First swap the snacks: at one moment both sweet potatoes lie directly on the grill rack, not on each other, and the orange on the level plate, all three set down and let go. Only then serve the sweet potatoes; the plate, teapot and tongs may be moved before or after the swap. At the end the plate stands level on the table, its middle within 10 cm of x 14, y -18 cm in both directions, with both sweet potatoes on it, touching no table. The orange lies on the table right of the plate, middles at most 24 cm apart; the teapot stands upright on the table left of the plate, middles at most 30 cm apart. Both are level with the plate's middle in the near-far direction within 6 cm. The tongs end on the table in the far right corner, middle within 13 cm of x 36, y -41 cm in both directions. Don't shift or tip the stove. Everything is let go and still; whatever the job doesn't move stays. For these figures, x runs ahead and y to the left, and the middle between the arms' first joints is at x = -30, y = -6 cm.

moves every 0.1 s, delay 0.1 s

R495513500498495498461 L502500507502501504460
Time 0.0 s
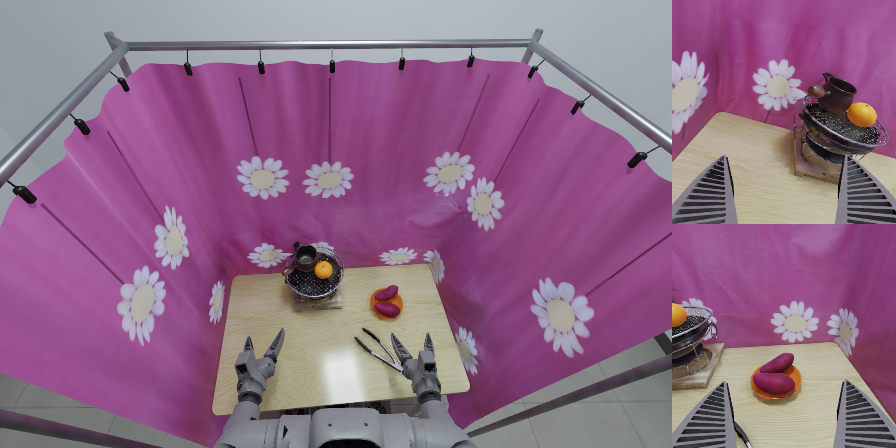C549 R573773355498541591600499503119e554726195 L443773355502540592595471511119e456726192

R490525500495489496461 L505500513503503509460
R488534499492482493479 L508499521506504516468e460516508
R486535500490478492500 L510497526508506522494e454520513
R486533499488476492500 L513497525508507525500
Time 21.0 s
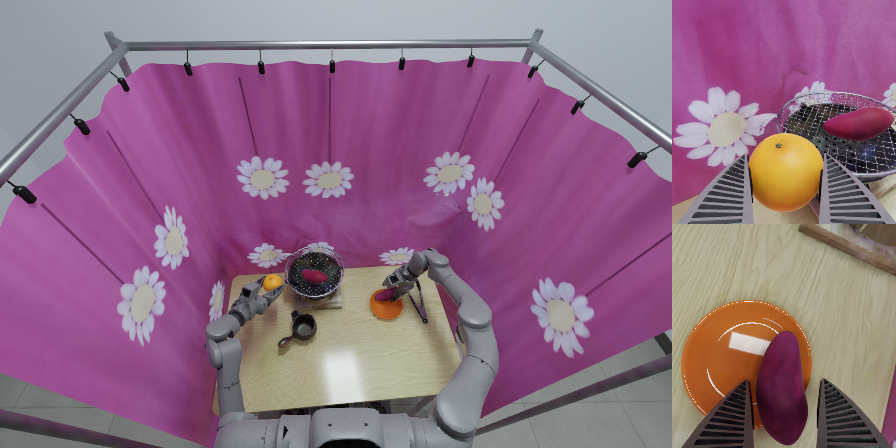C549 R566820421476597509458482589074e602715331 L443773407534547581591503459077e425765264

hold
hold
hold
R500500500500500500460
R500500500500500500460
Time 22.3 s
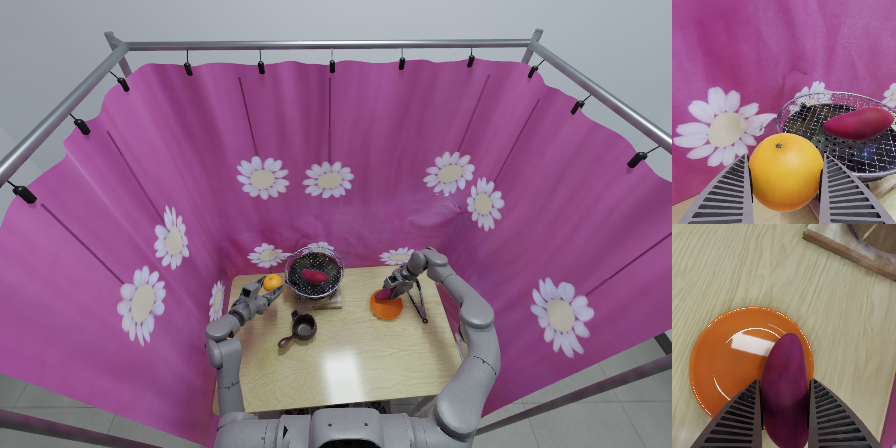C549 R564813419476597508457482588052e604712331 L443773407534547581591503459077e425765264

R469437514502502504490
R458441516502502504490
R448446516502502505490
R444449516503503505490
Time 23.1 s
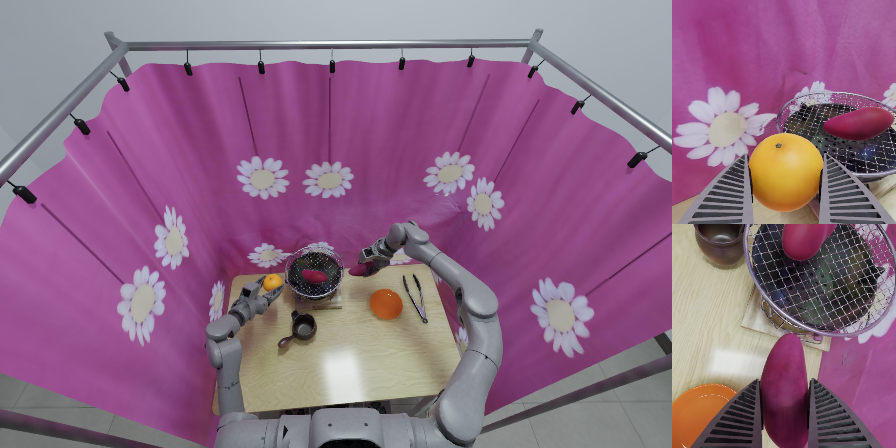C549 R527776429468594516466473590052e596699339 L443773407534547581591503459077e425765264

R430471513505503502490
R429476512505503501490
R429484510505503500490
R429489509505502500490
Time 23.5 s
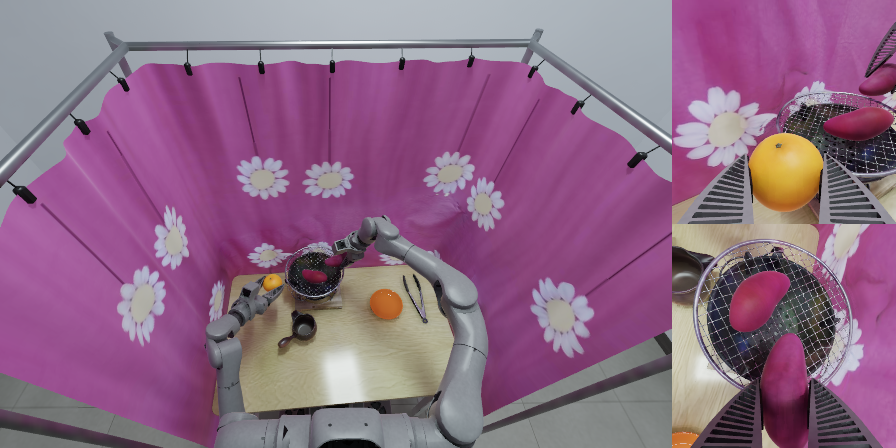C549 R501768434469592524470467589052e582696345 L443773407534547581591503459077e425765264

R450509505503501500490
R471526502
R490531500
R497526499
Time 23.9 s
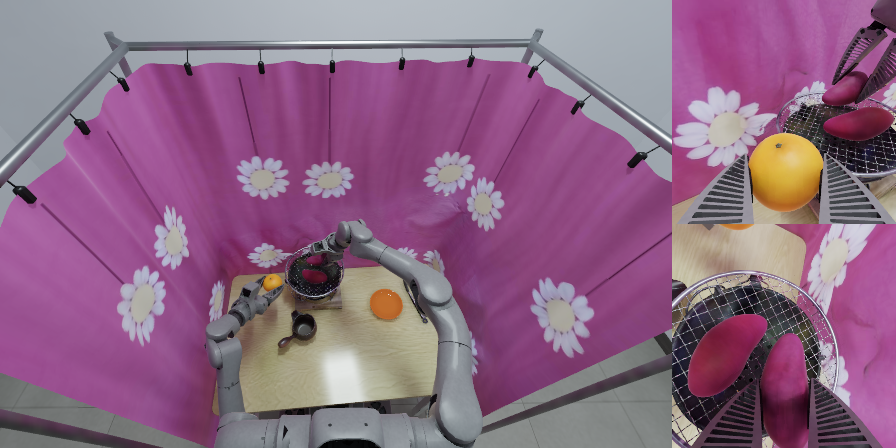C549 R487775436469591527471464589052e570698346 L443773407534547581591503459077e425765264

R499513499
R499505499
hold
hold
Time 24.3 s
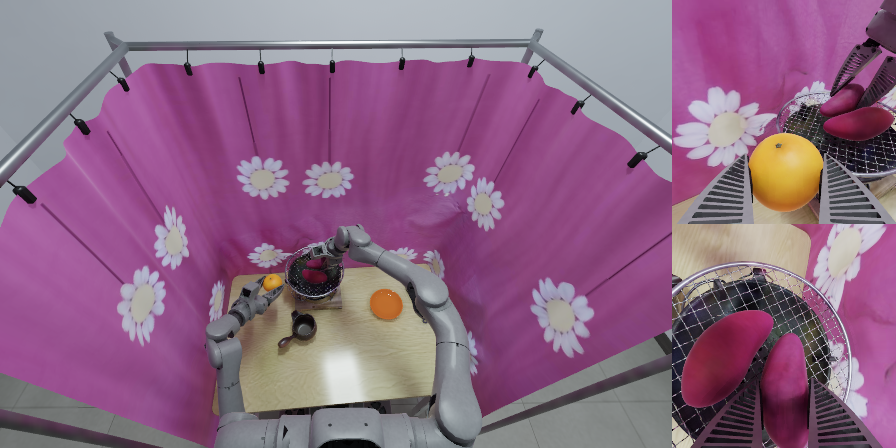C549 R487778435469591527471464589052e569701346 L443773407534547581591503459077e425765264

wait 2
R500499500500500501514 L511498498
R500498500500500500514 L521497497
R503486497500500501513 L538495494500503500490
R506473494499500501500 L551493492501505500490
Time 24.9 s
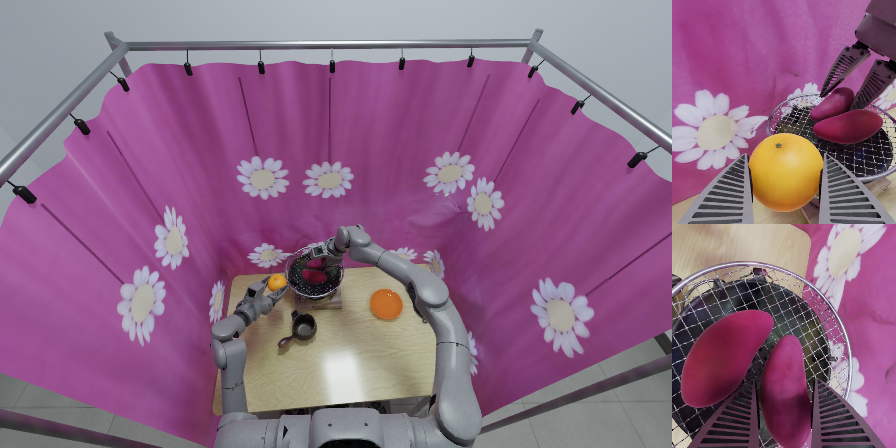C549 R487778434469591526470464589062e571700346 L452773406537547580590503457077e427765264

R514461495493500507500 L560492490501506499490
R518456495488500512500 L563492490501506499490
R517473502492501510500 L563495492501506499490
R510491505496501506500 L563497494501506499490
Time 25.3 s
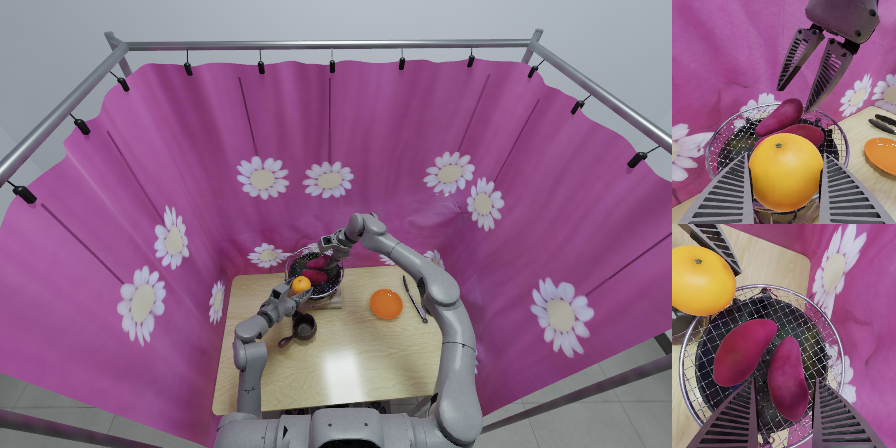C549 R493765433459590516474471592063e574697346 L479770402545546577586502448077e432767266

R503498502498500503500 L563501496501506500490
R499499499 L564503498501506500490
R497498497 L563508502501506500490
R497498498 L563509505501506500490
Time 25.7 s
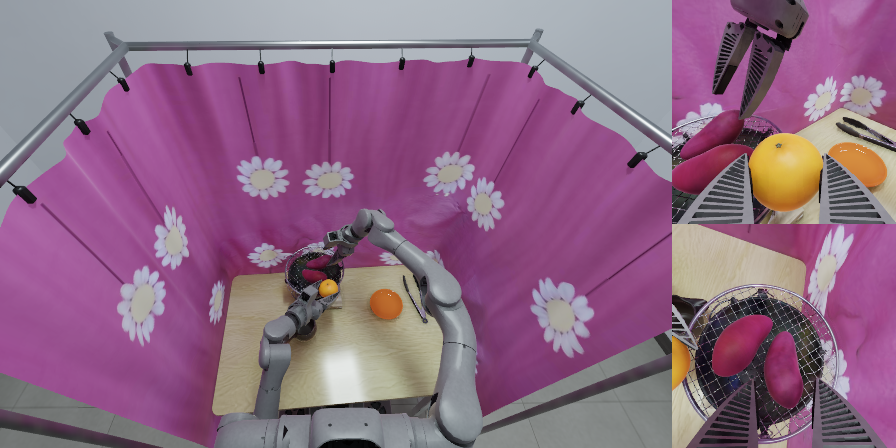C549 R494765434457589515475472593063e575697346 L506773400552546572580502440077e441768270

R498498499e501492501 L563513508501505500490
R498498499e502491501 L563516510501504500490e534501510
R500494503 L561520511501504500490
R499498501 L561522512501504500490
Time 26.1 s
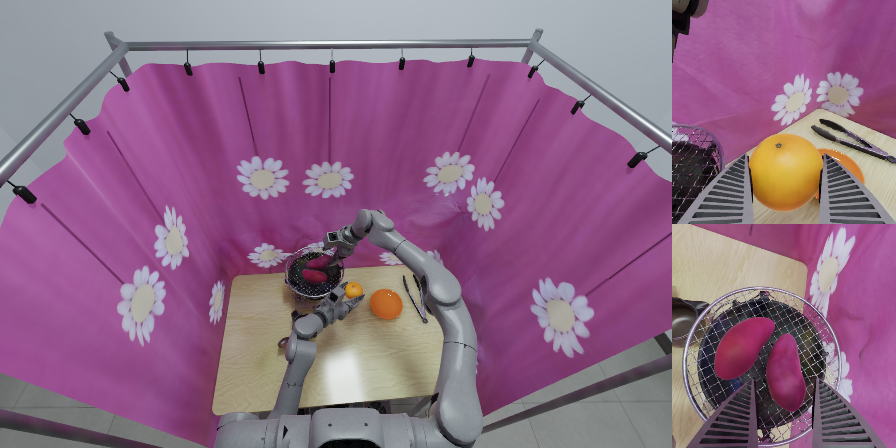C549 R494764433457589515475473593063e575696346 L532782402557546568576502435077e452768275

L558525514
L558526515500502500490
L555529514e518493523
L552531514500502500490e513492526
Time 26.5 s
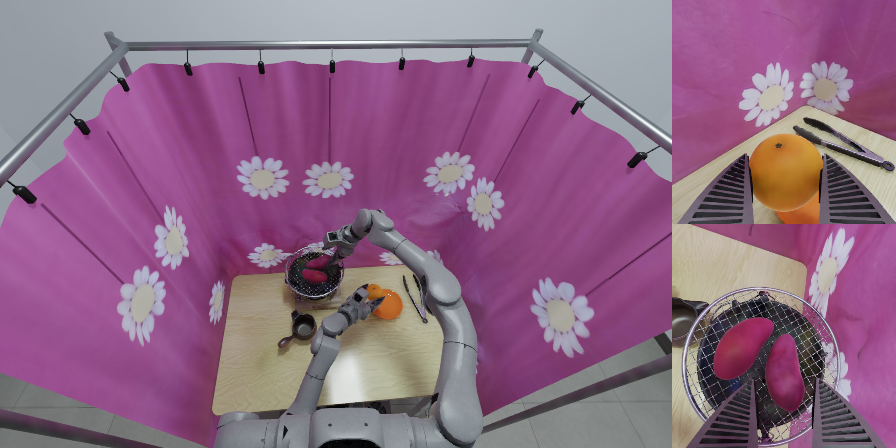C549 R494764433457589515475472593063e575695346 L551793407558547566574502433077e461767279

L539538514
Re502493500 L533541512
Re502492500 L520541506
R500496502 L508539504e492497514
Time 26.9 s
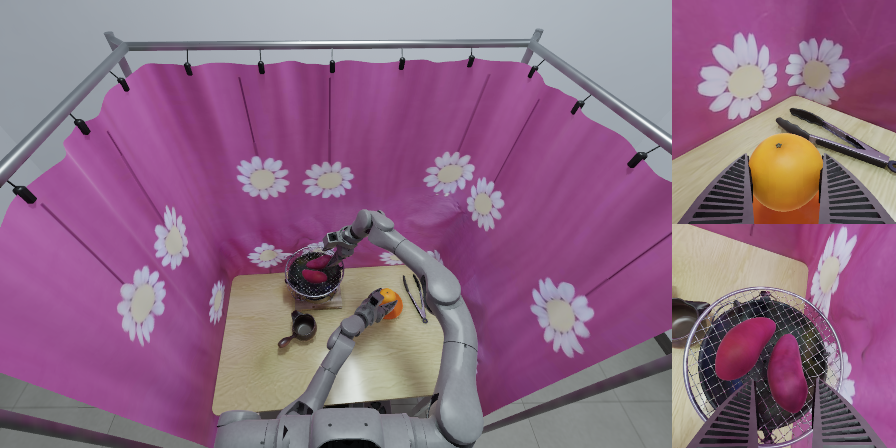C549 R494765433457589514475473593063e576694346 L566810410559548565573503432076e465765286

L501529503e488498514
L497522504
R501501499 L499509504
L501500502
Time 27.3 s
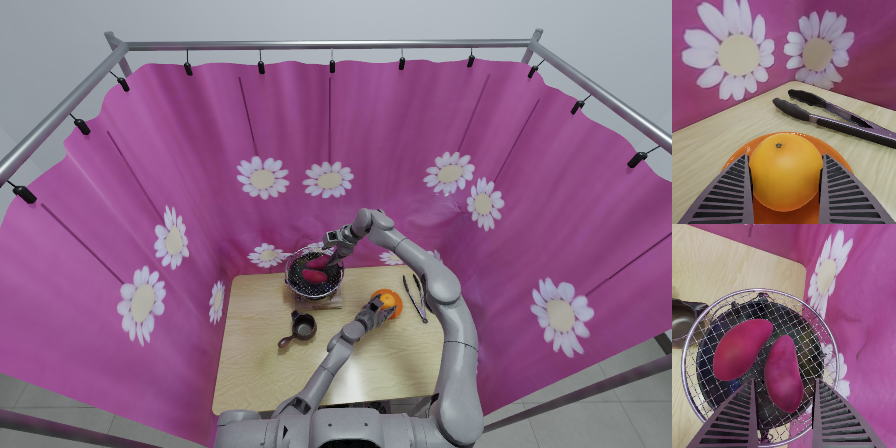C549 R494764433457589515475472593063e576693346 L567822411559548565573502432076e462764290

L500498502
L500498502
L500498502
L500498501
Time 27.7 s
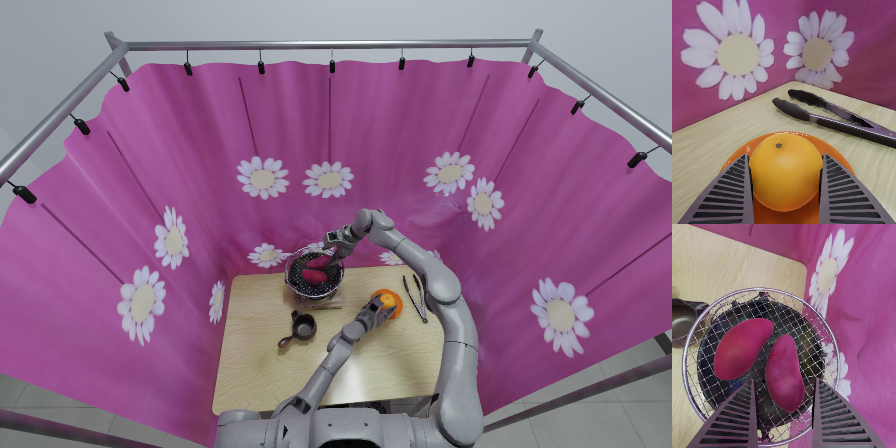C549 R494764433457589515475472593063e576693346 L567822411559547565573503432076e462764290

L501498501
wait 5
L500500500500500501532
L500499499500500501532
L494492493498503502529
L487484487497506502507
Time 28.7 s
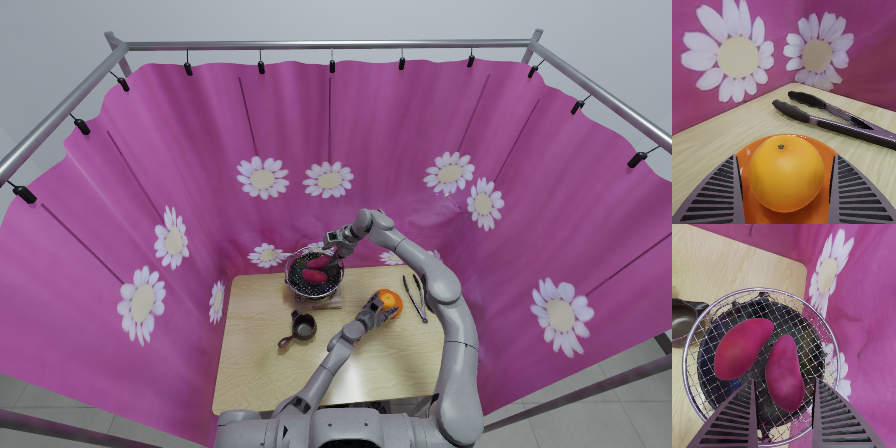C549 R494764433457589515475473593063e576693346 L567819411560548564572502431105e459764291

L477484482495512505500e465500511
L470488480493516508500e458494524
L473492491495512508500
L484496498497507506500
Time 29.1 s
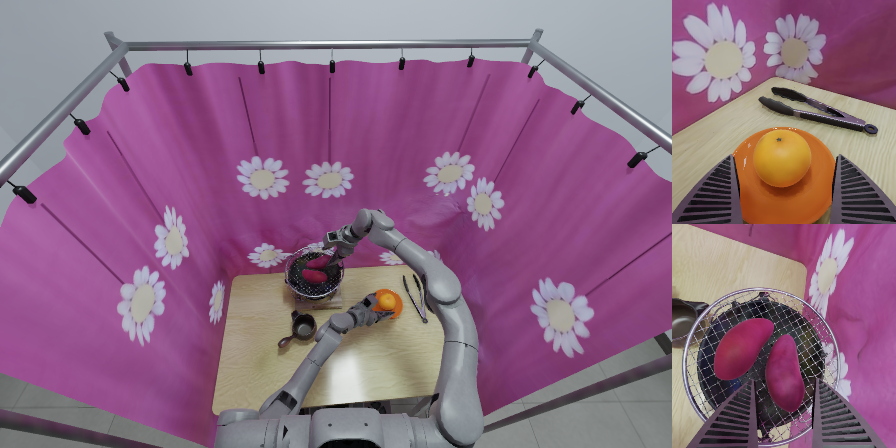C549 R494764433457589515475473593063e576693346 L559814404566557549559502419106e450763295

L495500499498504503500
L498500500
L499501498
L499503497
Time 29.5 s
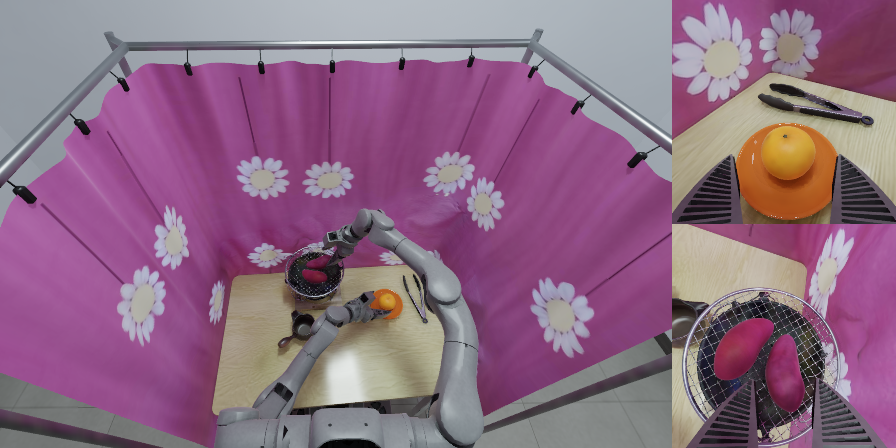C549 R494764433457589515475473593063e576693346 L557813404566559547556502417106e448761299

L499503497
L500501498
hold
hold
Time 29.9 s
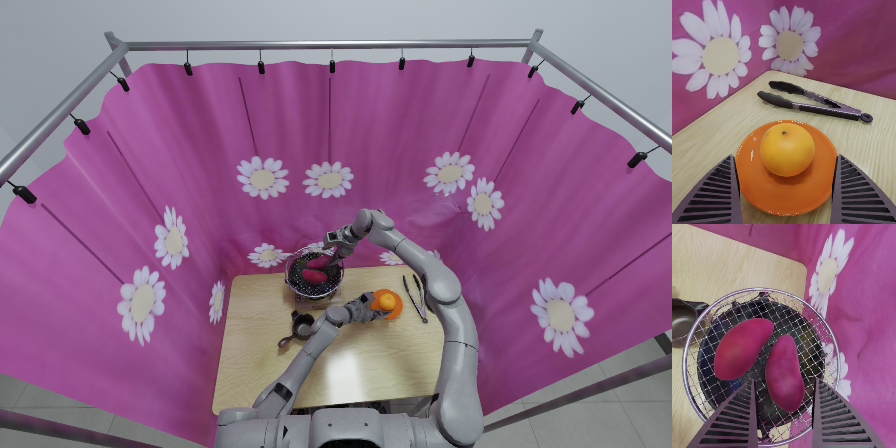C549 R494764433457589515475473593063e576693346 L557814403566559546556502417106e448761300

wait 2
L514511509
L528521518
L530518520
L525512518
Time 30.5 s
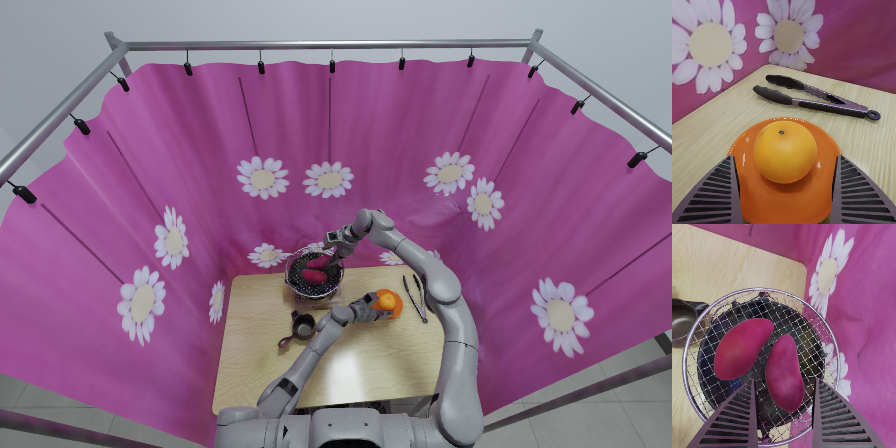C549 R494764433457589515475473593063e576693346 L563821407566560545556501417106e452759303

L514505511
L506498506
L502496503
L502497502
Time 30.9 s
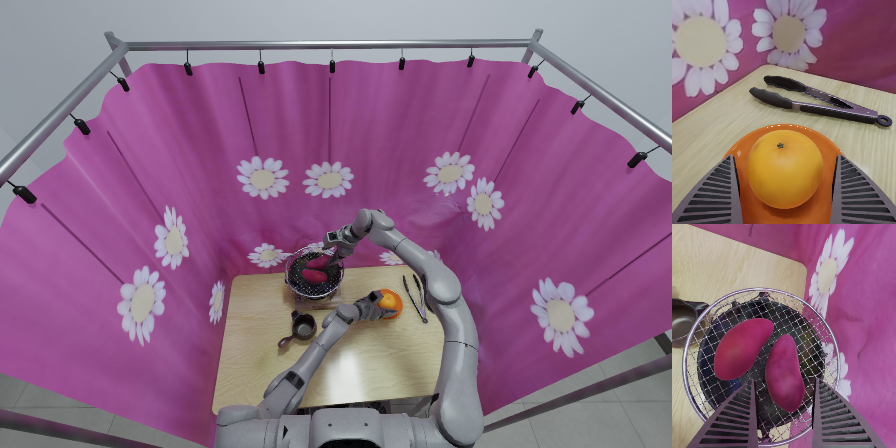C549 R494764433457589515475473593063e576693346 L567823410566560545556501417106e456757307

L502498502
L501498502
L501499502
L500499501
hold
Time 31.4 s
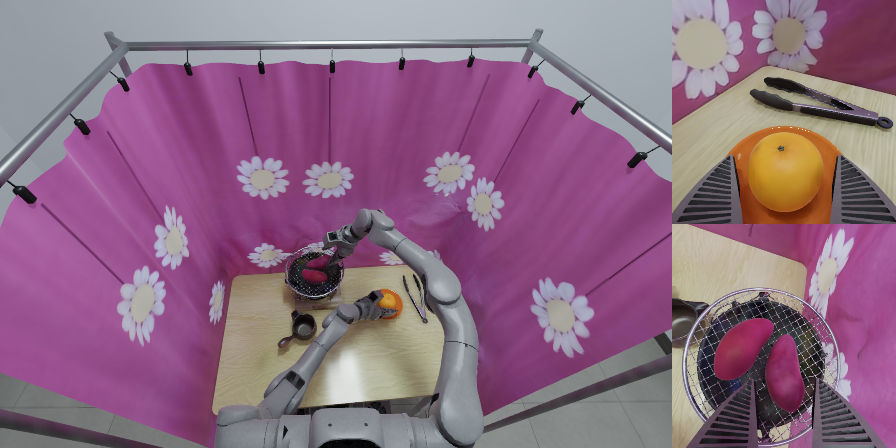C549 R494764433457589515475473593063e576693346 L568823410566560546556501417106e456757307

hold
L500499500501499500460
L500499500501499500460
L501500499500500500460
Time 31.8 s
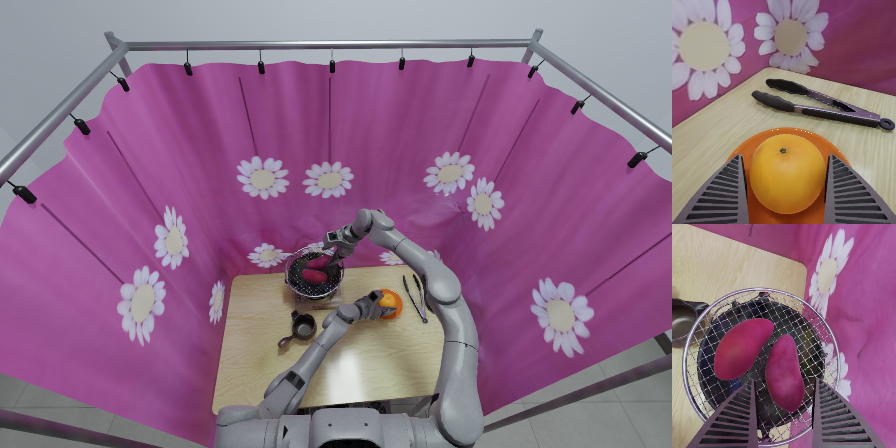C549 R494764433457589515475473593063e576693346 L568822410566559546557502418076e456757307

L500500500500500500460
L500499500500500500460
L500498500500500500460
L500486500
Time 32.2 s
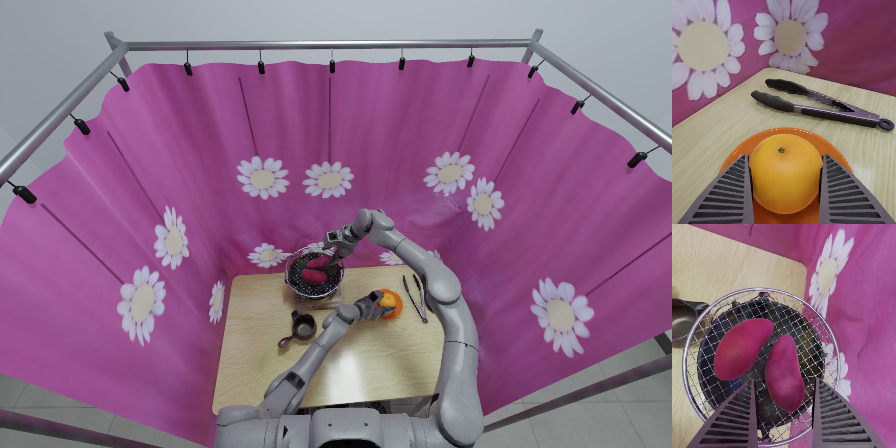C549 R494764433457589515475473593063e576693346 L568822411566559547557502418076e456757306

L500474500
L501469485500504500490e489502499
L503469470501506499490e484505494
L505486450500508499490
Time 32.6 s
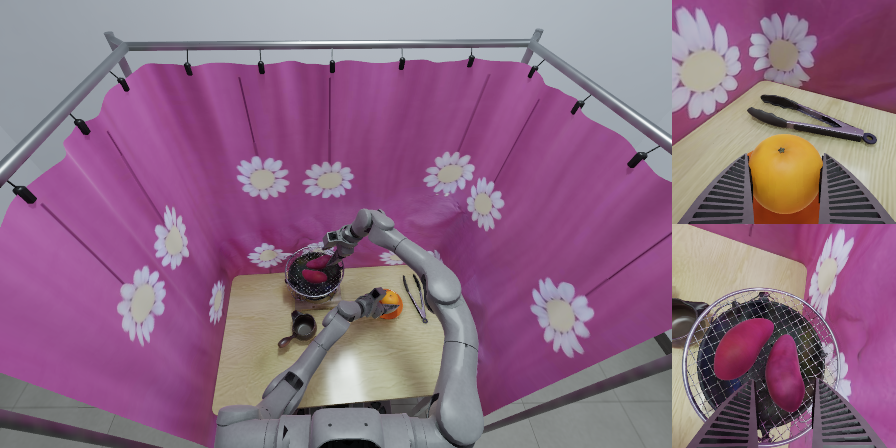C549 R494764433457589515475473593063e576693346 L570809405569557544552503415076e454758304

L507505435499509500490
L508512428499508501490
L506510429499506502490
L502525453498503502490
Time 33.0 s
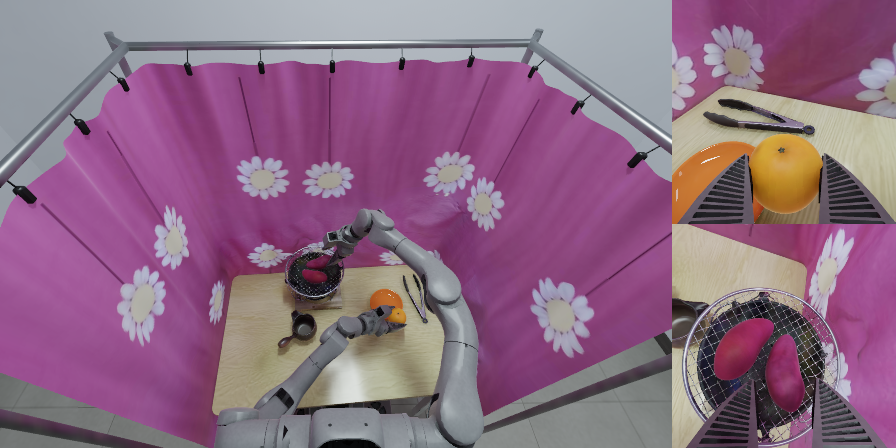C549 R494764433457589515475473593063e576693346 L575809378574557535542502409076e449763295

L498540478499501502490
L497538494
L498529498
L498515501
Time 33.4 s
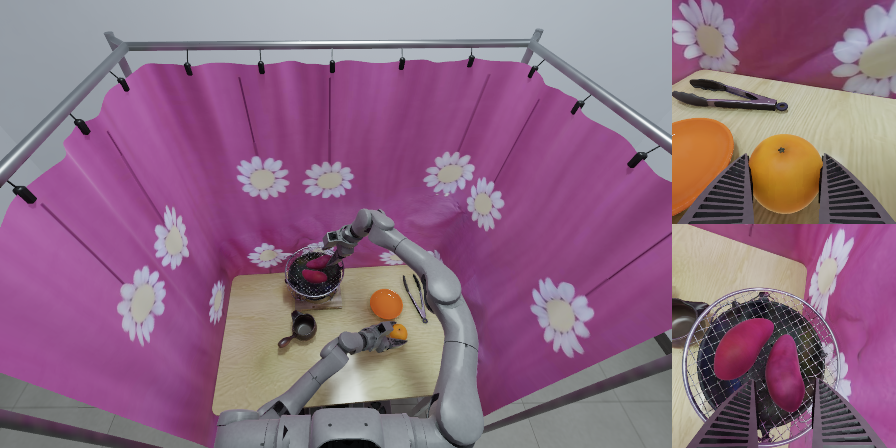C549 R494764433457589515475473593063e576693346 L575822373573559534541502409076e447765290

L498506500
L499502500
L499502500
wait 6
L499499500500500500520
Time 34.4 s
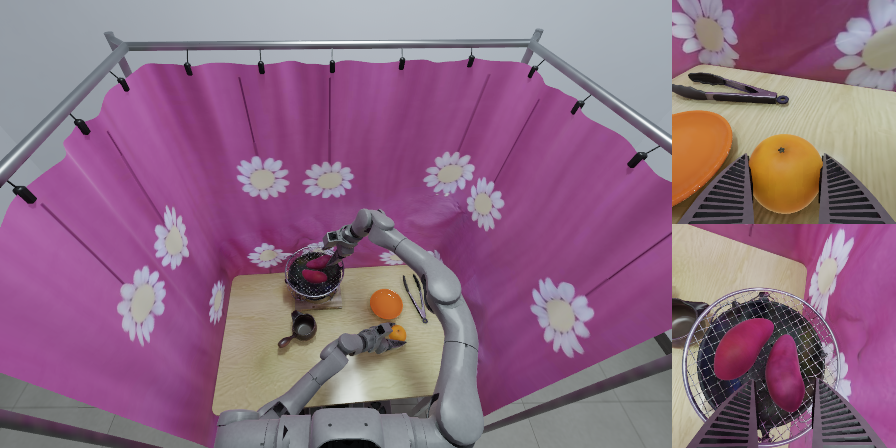C549 R494764433457589515475473593063e576693346 L575824373573559534541502409076e447765289

L499499500500500500520
L493489497501501501519
L486480493502501502505
L481480492509504509500
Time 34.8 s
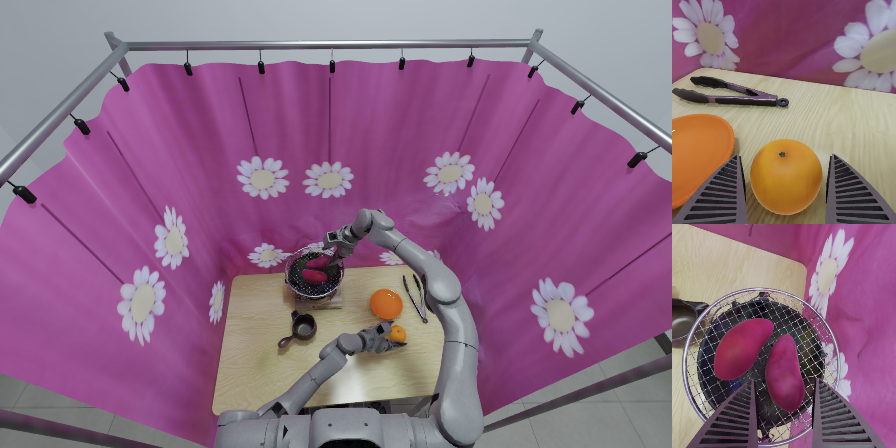C549 R494764433457589515475473593063e576693346 L573819372573559535540504409094e445765290

L481483492516506515500
L480486501519507517500
L478490508519507517500
L477495514520506518500
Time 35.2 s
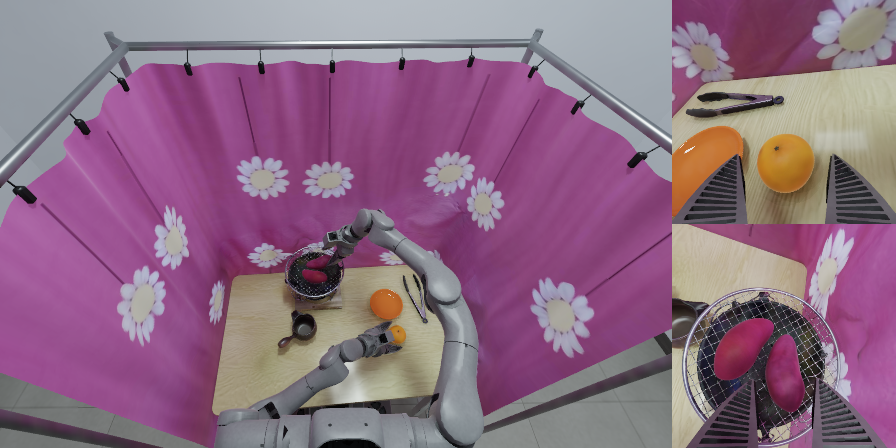C549 R494764433457589515475473593063e576693346 L566815369563565543526534410094e440762294

L479498516520506518500
L480499517519507518500
L480498518519507517500
L479498518520506517500
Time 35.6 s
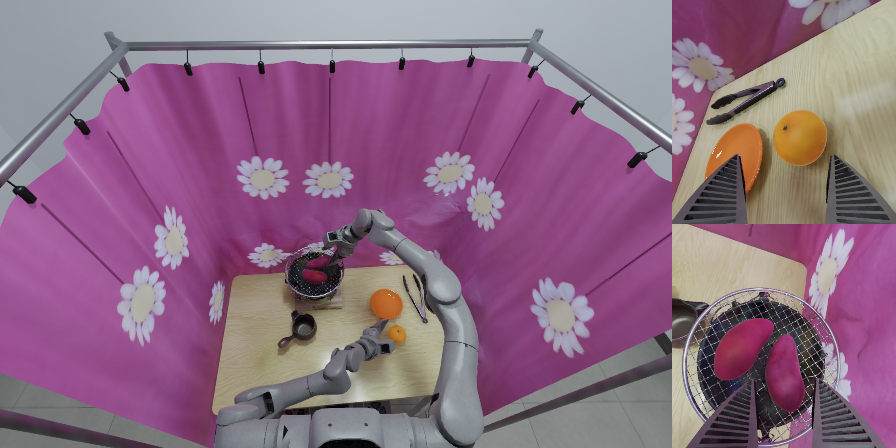C549 R494764433457589515475473593063e576693346 L560815373553566552507558419094e438758303

L479498517520506517500
L477498519519506518500
L475498521519506518500e499490514
L482500524515505514500e500495506
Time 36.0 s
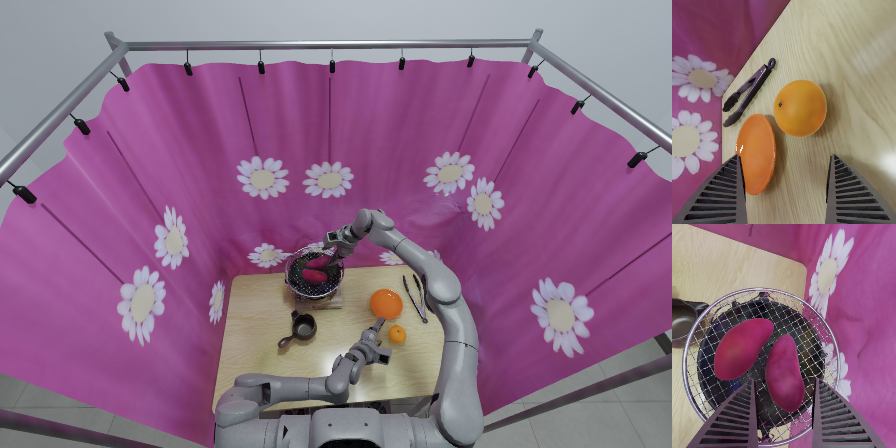C549 R494764433457589515475473593063e576693346 L551814379542561567480578441094e438753312

L491509518510504510500
L496505511505502505500
L499499505
L501496503
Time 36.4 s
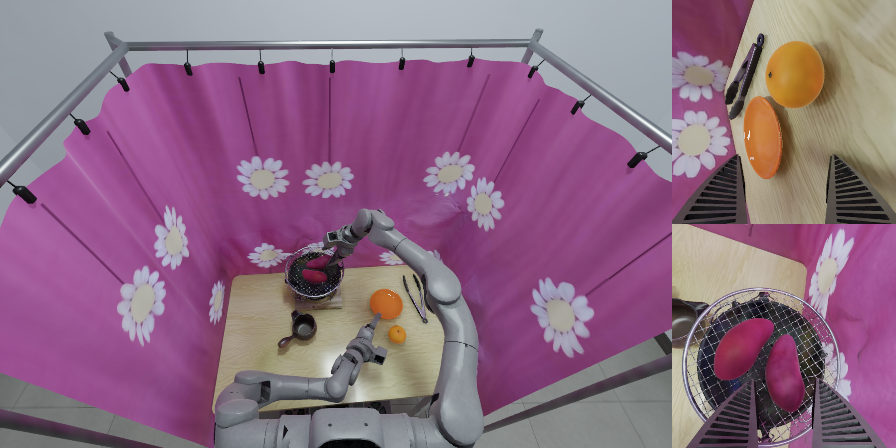C549 R494764433457589515475473593063e576693346 L548817383539560570471580448094e438752313

L501497502
L501497502
L501498501
hold
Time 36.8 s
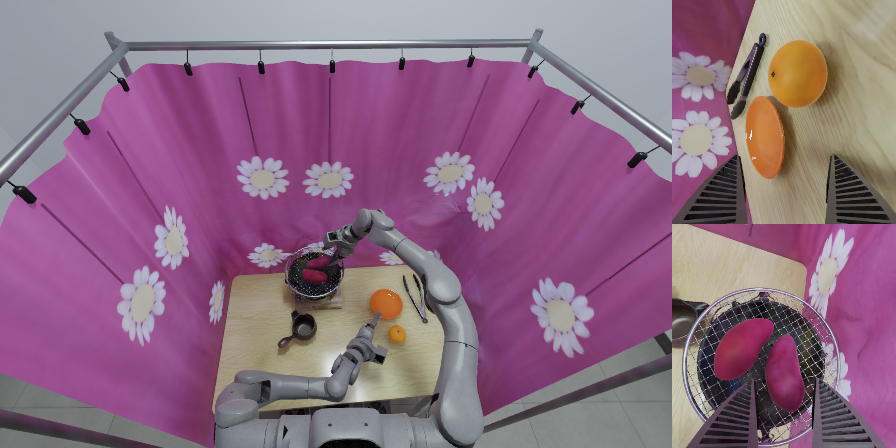C549 R494764433457589515475473593063e576693346 L548816384539559571471581449094e438751313

hold
hold
L503503505500500500460
L505507510500500500460
L508511514500500500460
